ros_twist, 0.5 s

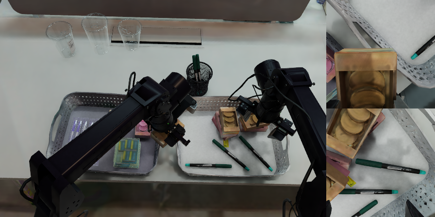R 378 -271 131, 2 -6 -100, -65 -76 3, 72. L 350 -3 145, 14 -15 -98, -70 -72 1, 51. Camera 16 5 870, 49 0 -87, 3 -100 1

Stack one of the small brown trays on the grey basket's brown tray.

right_twist: {linear: {x: 0.094, y: 0.103, z: 0.032}, angular: {x: 0.07, y: 0.01, z: 1.17}}
right_gripper: {position: 0.073}
left_twist: {linear: {x: 0.001, y: 0.140, z: 0.031}, angular: {x: -0.03, y: -0.09, z: 1.10}}
left_gripper: {position: 0.045}
